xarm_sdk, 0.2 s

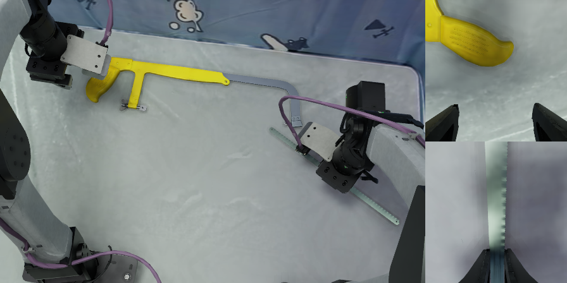R 256 -216 17, -2 0 -100, 86 -50 -2, 11. L 356 322 99, -1 -1 -100, -100 1 1, 57. Camera 53 -5 800, 28 4 -96, 15 -99 0
right.set_servo_cartesian([256.0, -216.0, 17.1, -178.7, 0.6, 59.8])
right.set_gripper_position(100)
left.set_servo_cartesian([356.3, 322.3, 98.6, 179.4, -0.4, -90.6])
left.set_gripper_position(544)

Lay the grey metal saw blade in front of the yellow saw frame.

right.set_servo_cartesian([259.9, -216.7, 32.9, -179.7, 0.2, 59.9])
right.set_gripper_position(20)
left.set_servo_cartesian([356.5, 322.3, 98.6, 179.4, -0.4, -90.6])
left.set_gripper_position(546)
